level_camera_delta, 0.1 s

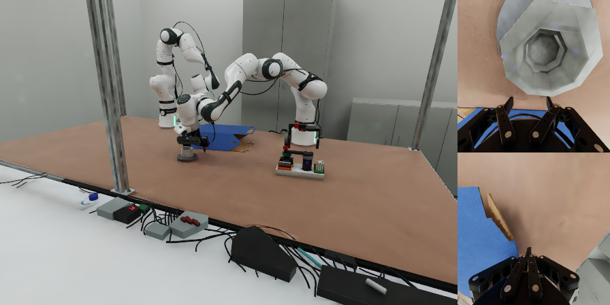R -110 414 1844, 32 94 -8, 26 -1 97, 0. L -175 474 1436, 11 89 44, -98 3 20, 80. Camera 487, 0 32 95, 100 0 0

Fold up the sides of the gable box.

R502498499498499499499 L502506508502501503501
